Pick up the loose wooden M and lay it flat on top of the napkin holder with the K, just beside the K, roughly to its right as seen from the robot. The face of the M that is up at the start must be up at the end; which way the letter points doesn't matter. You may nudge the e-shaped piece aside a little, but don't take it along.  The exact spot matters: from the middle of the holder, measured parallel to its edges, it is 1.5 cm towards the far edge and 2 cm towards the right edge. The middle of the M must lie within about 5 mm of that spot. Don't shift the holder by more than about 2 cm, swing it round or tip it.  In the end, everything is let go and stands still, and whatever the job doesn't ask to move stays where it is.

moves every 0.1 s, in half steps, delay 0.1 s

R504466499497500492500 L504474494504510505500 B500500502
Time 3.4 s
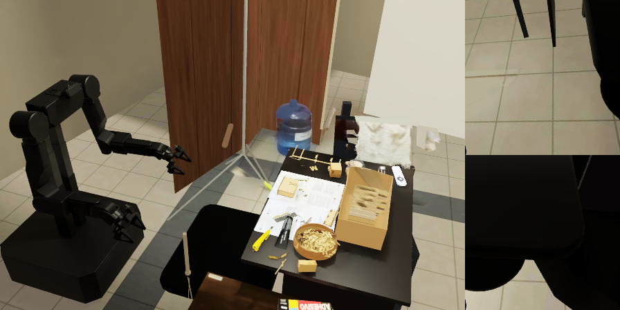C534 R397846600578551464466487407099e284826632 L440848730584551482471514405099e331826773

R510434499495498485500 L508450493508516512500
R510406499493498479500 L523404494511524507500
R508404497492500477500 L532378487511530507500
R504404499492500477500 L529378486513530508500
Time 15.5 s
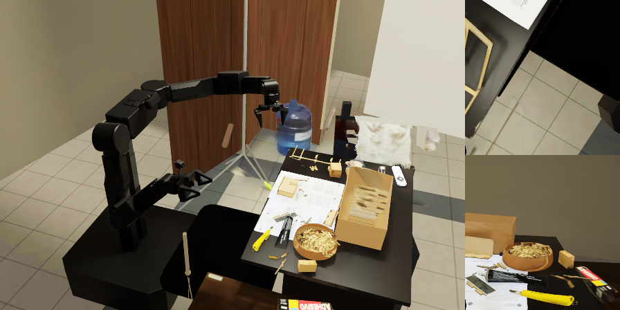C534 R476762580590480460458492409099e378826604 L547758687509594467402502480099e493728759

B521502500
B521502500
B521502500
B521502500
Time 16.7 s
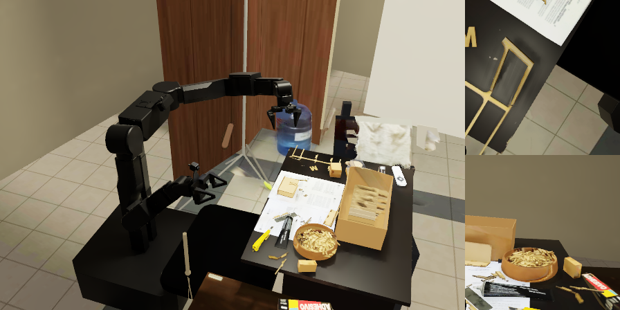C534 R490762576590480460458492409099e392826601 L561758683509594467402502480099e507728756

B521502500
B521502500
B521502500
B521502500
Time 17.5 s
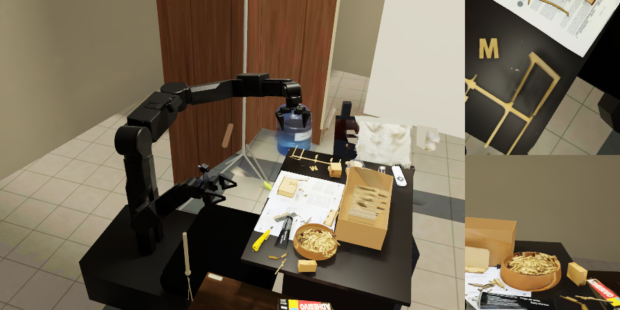C534 R500762574590480460458492409099e402826598 L571758681509594467402502480099e517728753

B521502500
B521502500
B521502500
B521502500
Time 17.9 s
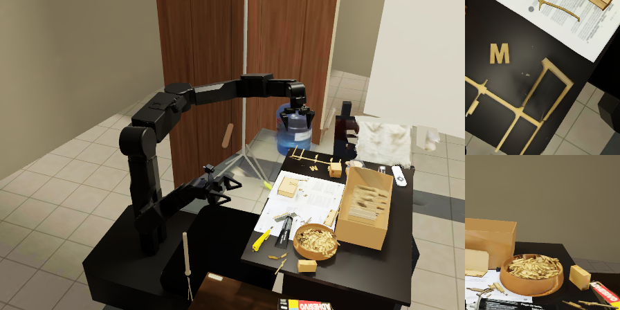C534 R505762573590480460458492409099e406826597 L576758679509594467402502480099e521728752

B521502500
B521502500
B521502500
B520502500
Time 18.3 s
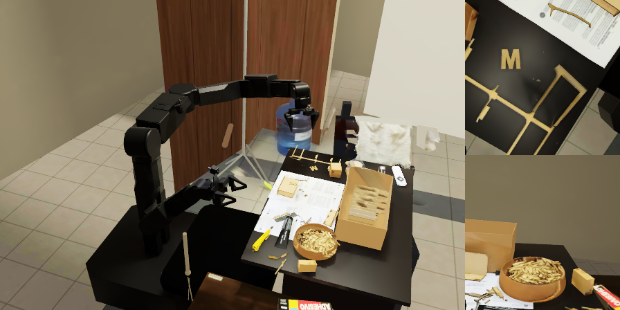C534 R509762571590480460458492409099e411826595 L581758678509594467402502480099e526728750

B520502500
B520502500
B520503500
B521503500
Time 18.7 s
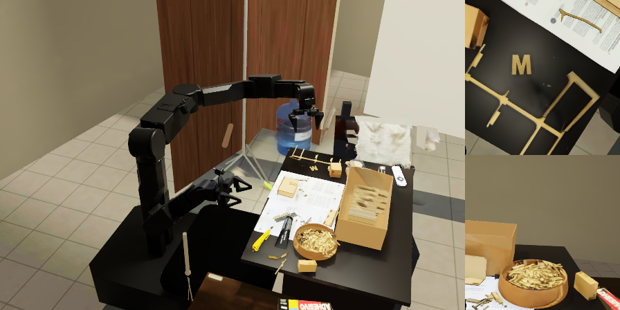C534 R514762570590480460458492409099e416826594 L585758677509594467402502480099e531728749

B521503500
B521502500
B521502500
B521502500
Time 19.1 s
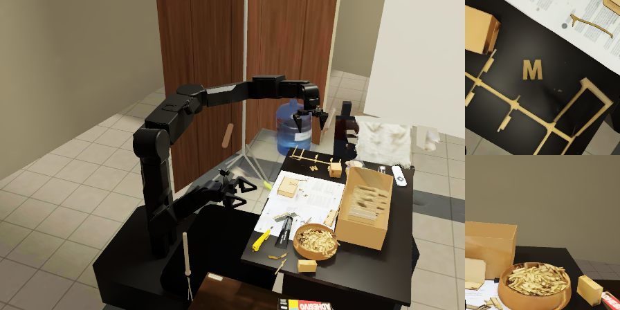C534 R519762569590480460458492409099e421826593 L590758675509594467402502480099e536728748

B521502500
B521502500
B521502500
B521502500
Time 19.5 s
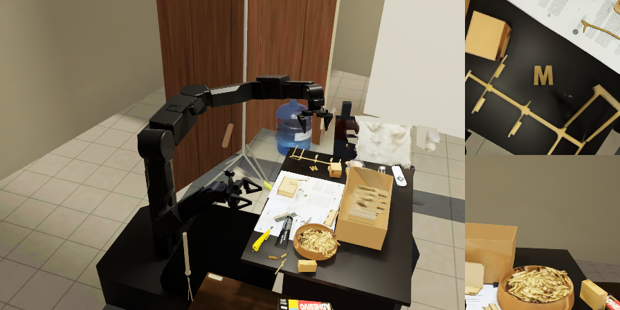C534 R524762567590480460458492409099e426826591 L595758674509594467402502480099e541728746

B520502500
B515502500
B510502500
B506502500
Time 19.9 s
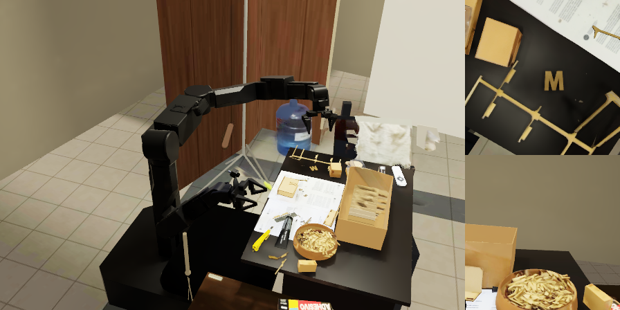C534 R528762566590480460458492409099e430826590 L599758673509594467402502480099e545728745

hold
hold
hold
hold
L494530496507500502480
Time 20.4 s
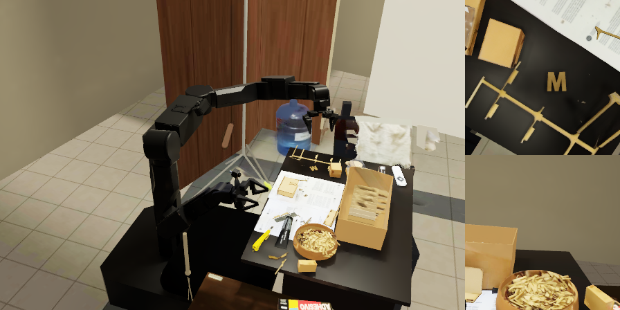C534 R529762566590480460458492409099e430826590 L600758673509594467402502480099e546728745

L490558489514500504480
L484576484519500506490
L479576475518504504479e509490471
L478570472518506502479e508480468
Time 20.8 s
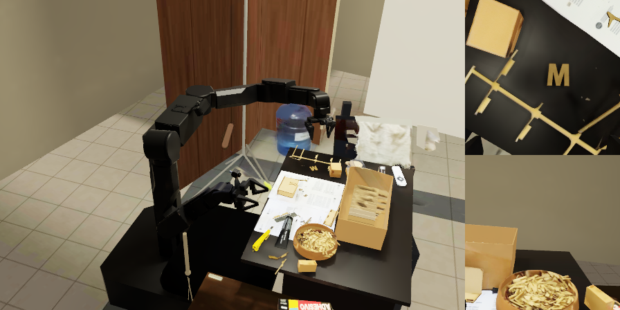C534 R529762566590480460458492409099e430826590 L599771672506597475403500477068e546730743

L481568481524504502489
L487534479513504500500
L486540477511506502491
L489550485514504504490e508486468
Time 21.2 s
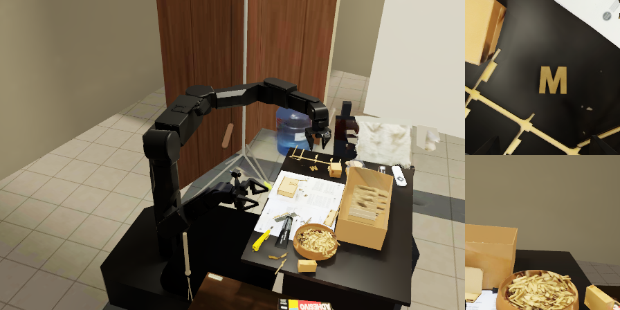C534 R529762566590480460458492409099e430826590 L597780670505599486403501478052e548729738

L489562487514502504494e508484461
L492546494515502501500
L502516493508500499500
L504514492506500500500
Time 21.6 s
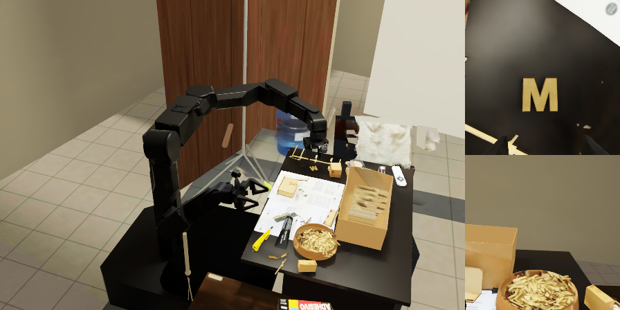C534 R529762566590480460458492409099e430826590 L595791669501600494402500479046e549728733

L502518493506500500500e502476470
L501516496506502498500e502468470
L503510501509502497500
L504502492
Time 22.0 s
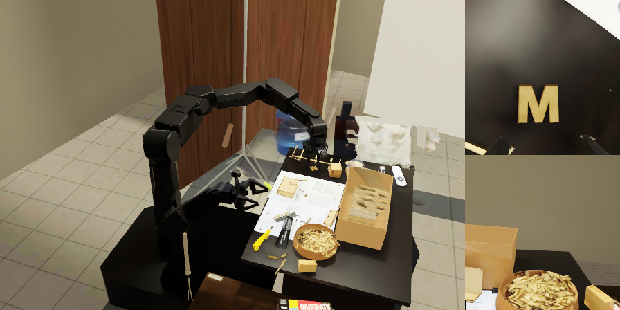C534 R529762566590480460458492409099e430826590 L595795669500600498402500479046e550726729

L502510493504500501500
L503512495e501482472
L502506493e500480477
L503496501507502496500
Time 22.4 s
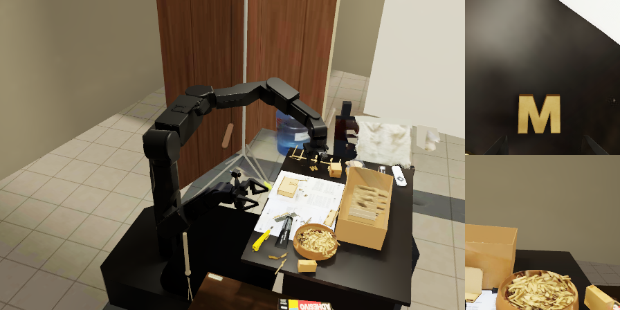C534 R529762566590480460458492409099e430826590 L594799669498600500403498478046e550725727

L504486492
L503488490
L501490491
L501490491
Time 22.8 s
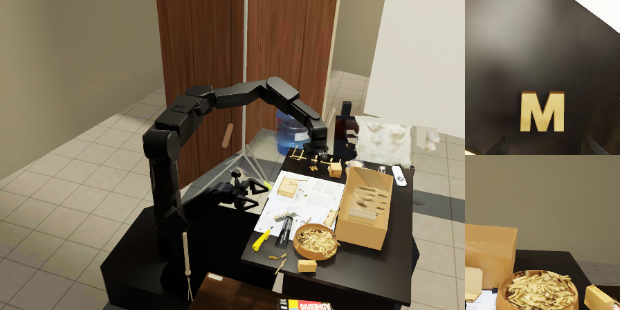C534 R529762566590480460458492409099e430826590 L595798669500600500403500477046e550724726

L499492490
L499490490
L499490490
L501490491
L501490491
L499490492
L499490490
L499490492
L501490491
L501490491
L501490491
L499490492
L499490490
L499490492
L501490491
L501490491
L501490491
L499490490
L499490492
L502500489
L506510487
L504518488
L499520492
L497520497e502496482
L499512496e500490481
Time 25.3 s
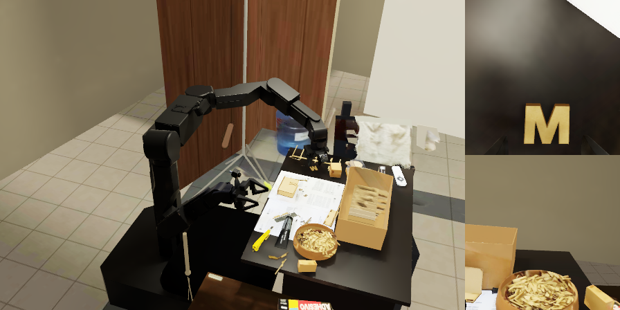C534 R529762566590480460458492409099e430826590 L596802669501600499403500477046e550725725

L499510498
L504502492
L502508493
L502506493
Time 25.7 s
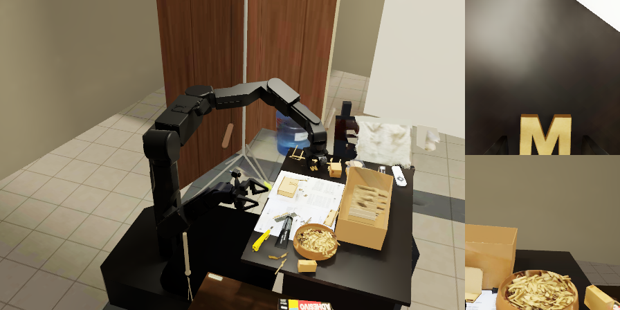C534 R529762566590480460458492409099e430826590 L596804669500600500403500477046e550725723

L502502493
L498502494
L499504496
L499504496
L499502496
L499502496
L499502496
L499504496
L499504496
L499502496
L499502496
L499502496
L499502496
L499502496
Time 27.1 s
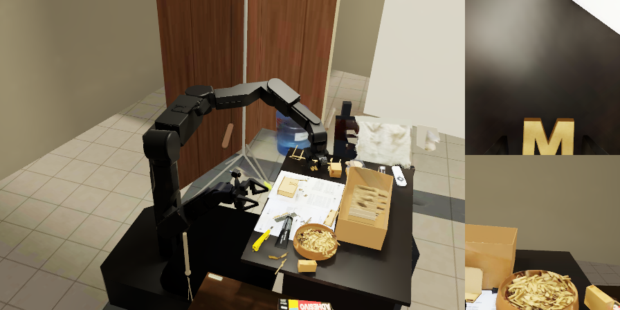C534 R529762566590480460458492409099e430826590 L596804668501600500402501478046e551725723

L499502496500500500460
L499502498500500500460
L498502501501500502468
L499502503501500502471
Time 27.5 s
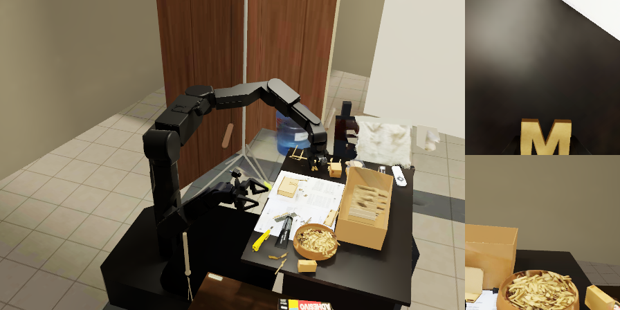C534 R529762566590480460458492409099e431826590 L596804668501600500402501478029e551725722

L501502502500500500471
L499502503500500500471
hold
hold
L499502503
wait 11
L499468503501504502490
L498436501500508500490
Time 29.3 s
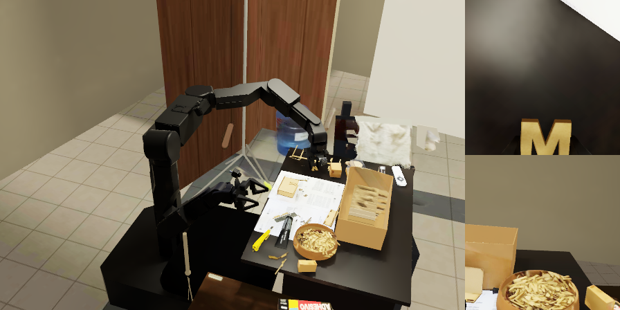C534 R529762566590480460458492409099e431826590 L595804669500600502402500480029e550723722

L489406474496516499490
L479382450494526496490
L465416434494526496490
L453450417493524498490
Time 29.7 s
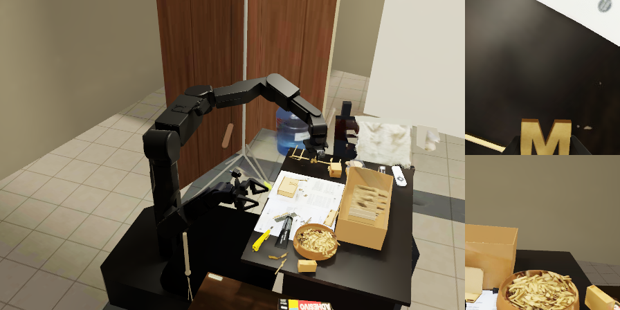C534 R529762566590480461458492409099e431826590 L593789665501600502400502492029e549717721

L446470415496524501490e495468453
L464476443496516501490e494470464
L471478451499516496490
L465482446497518499490
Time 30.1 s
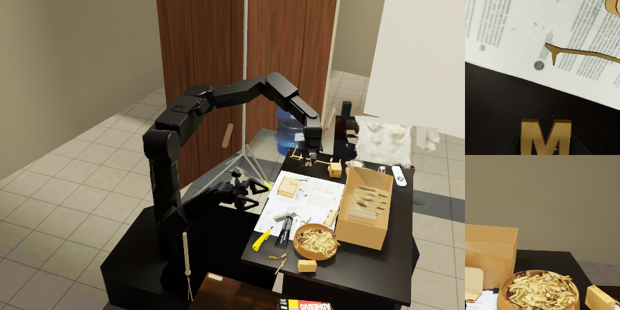C534 R529762566590480460458492409099e431826590 L585787653500600501400500503029e548713714

L452488432498522501490
L461486441497518499490
L462486445497516499490
L462484443497518499490
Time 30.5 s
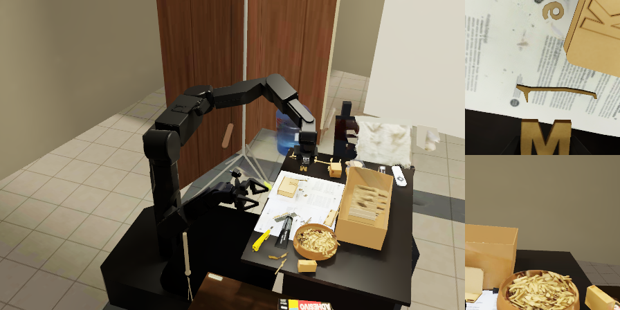C534 R529762566590480460458492409099e431826590 L578788644500600502401500514029e548713707

L452482426496522499490
L461482439496518499490
L465488446496516499490e492486463
L469492451496514499490e490488463
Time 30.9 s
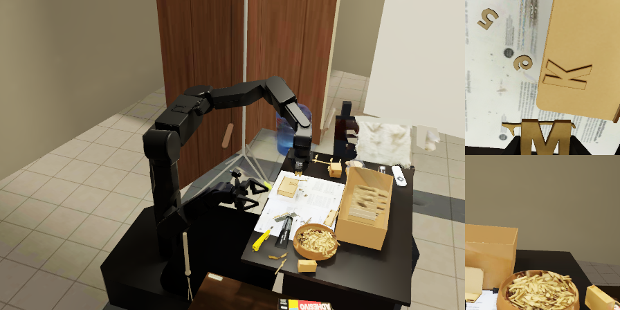C534 R529762566590480460458492409099e431826590 L571787634499600500403499525029e547712700

L468494450499516498490
L474492456499514498490
L482492466497510497490
L493490479
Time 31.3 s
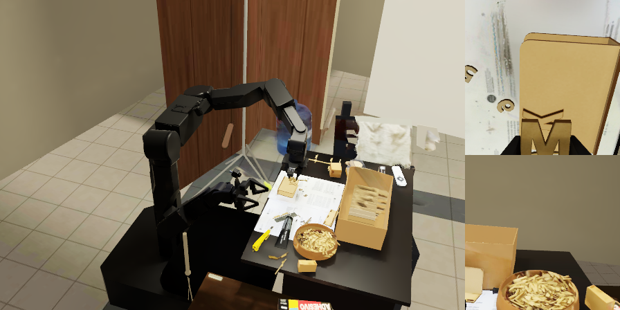C534 R529762566590480460458492409099e431826590 L565789627500600501406500534029e546712694

L497494484497502499490
L495500485497504499490
L494504481497506499490
L492506484498506501490
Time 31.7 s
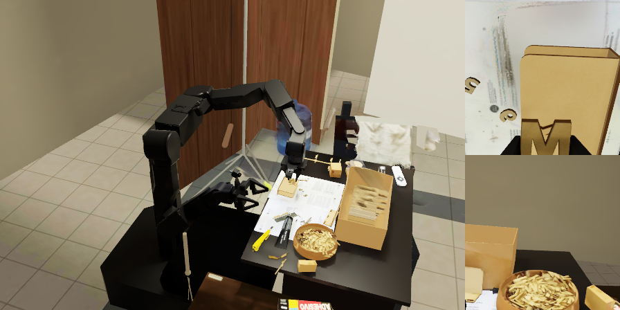C534 R529762566590480460458492409099e431826590 L564790625501600501407500537029e546712692

L495504485
L497502486497504499490
L497502486
L498498488
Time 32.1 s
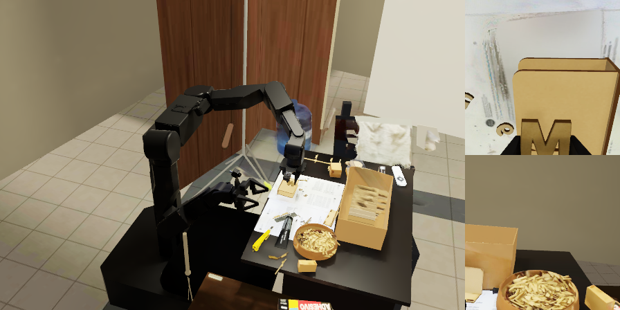C534 R529762566590480460458492409099e431826590 L563792624501600501408500539029e546714691

L501494489
L504492492
L502492493
L502492493
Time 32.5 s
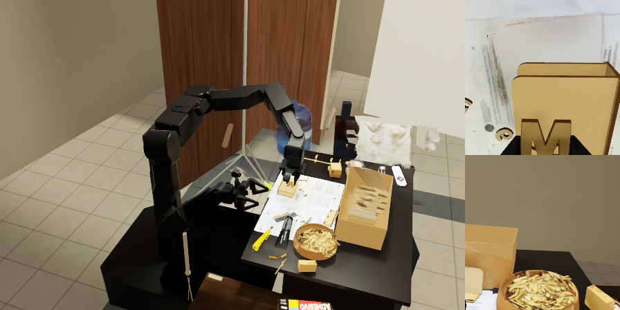C534 R529762566590480460458492409099e431826590 L563792624501600501408500539029e546714690

L502492493
L502492493
L502492493
L502492493
L499492492
L500494494
L499494496
L501494497
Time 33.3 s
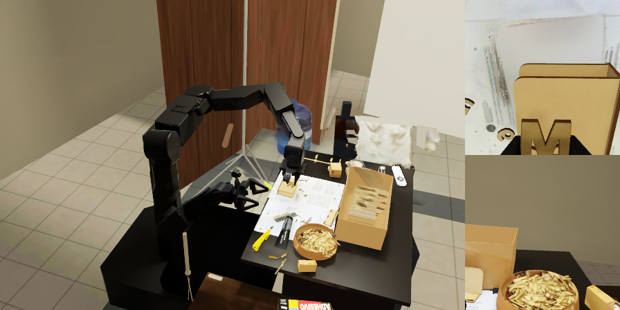C534 R529762566590480460458492409099e431826590 L563792623501600501408501539029e546714690

L501494497
L501494497
L501494497
L501494497
L499496498
L499496498
L499496498
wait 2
L499506496
L499512496
L499514496
L497518497
L497522499
L499522498
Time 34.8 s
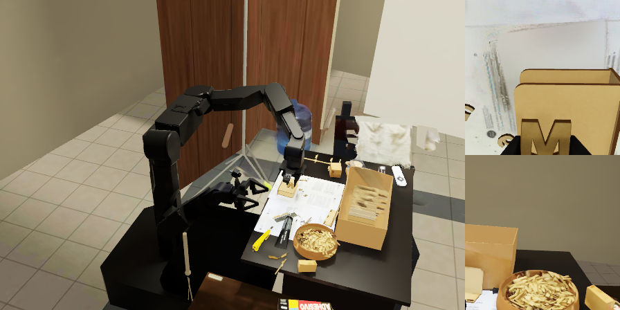C534 R529762566590480460458492409099e431826590 L563794623501600500408501540029e546715690

L500516500
L500510500
L500508500
L501508502
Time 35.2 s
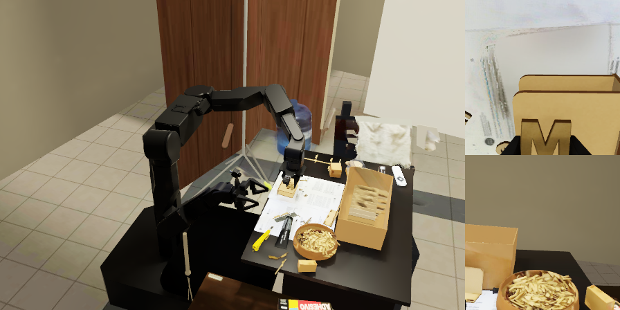C534 R529762566590480460458492409099e431826590 L564795622501600500408501539029e546716689

L500508500
L499508503
L498508501
L499508503
L499508503
L499508503
L499508503
L499508503
L498506501
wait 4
L498498501
L498494501
L498498501
L500504500
L498504501
L499504503
hold
hold
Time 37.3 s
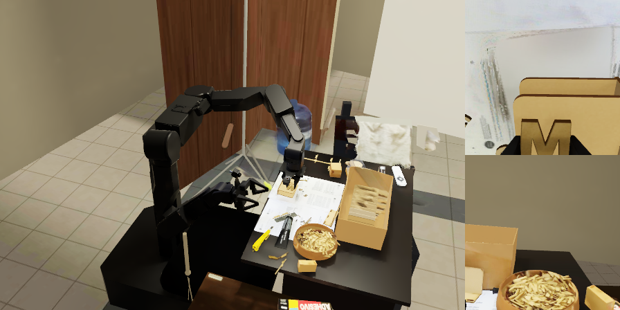C534 R529762566590480460458492409099e431826590 L564796622501600500408501539029e546717689

L499504504
L497506505
L497506505501500502515
L500504506501500502515
L502500506500500500514
L502498506
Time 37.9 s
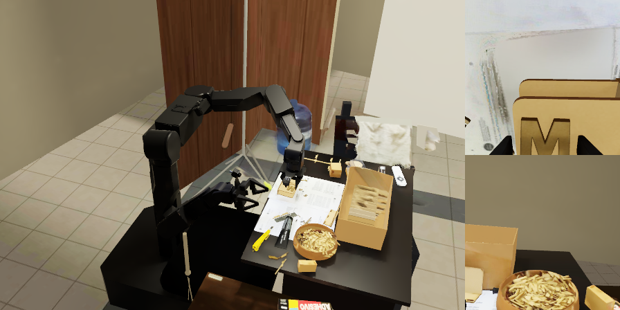C534 R529762566590480460458492409099e431826590 L563797622501600500408501539042e546717689

L502498506
L502496506
L502480506
L502466506
L501438504
